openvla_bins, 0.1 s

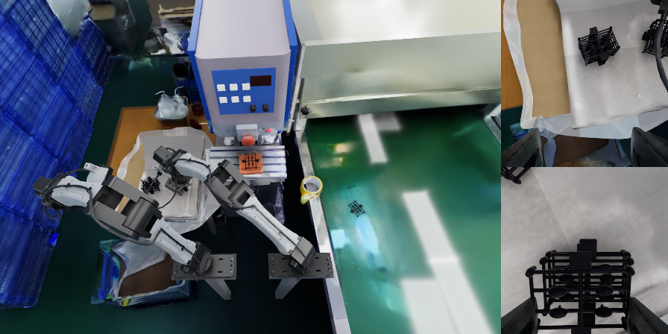R -291 76 1112, -20 39 90, 47 -76 44, 62. L -477 91 915, 10 -2 99, 99 13 -10, 61. Camera 1106, -1 -52 -85

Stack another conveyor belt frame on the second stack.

128 128 128 128 128 128 132 128 128 128 128 128 128 159
